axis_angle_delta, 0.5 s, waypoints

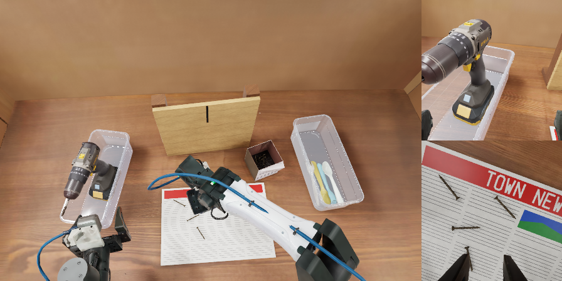R 283 39 123, 18 15 -97, 35 -93 -8, 25. L 224 303 209, 96 17 -24, 18 -98 2, 95. Camera 45 21 933, 47 -1 -88, -3 -100 -1

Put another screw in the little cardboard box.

right position: -7.1 1.6 -7.5; rotation: -0.57 0.54 0.62 18.4; gripper: 2.8
left position: 0.0 0.0 0.0; gripper: 9.5
